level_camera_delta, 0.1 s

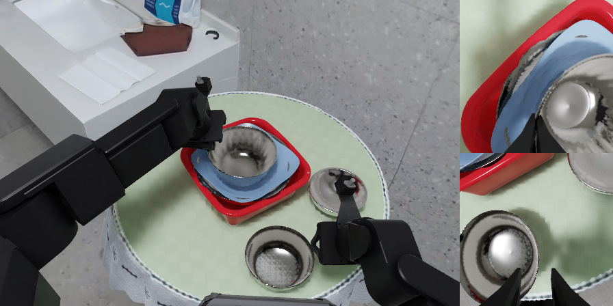R 173 673 401, -29 84 46, 96 24 16, 28. L -29 664 633, 29 91 29, 95 -24 -20, 1. Camera 769, 1 74 68, 100 -1 0

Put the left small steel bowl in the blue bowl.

R498500499500499501501 L504508497499501500499
